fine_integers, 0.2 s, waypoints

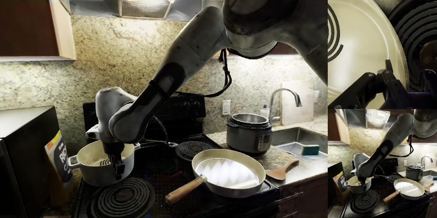R 575 358 127, 14 0 -99, -98 -11 -14, 35. Camera -4 434 534, 86 -44 -26, -46 -89 -3
57522,35824,12701,-22660,20358,-1630,3525

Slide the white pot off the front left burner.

57970,36124,12150,-22186,20448,-1717,3584
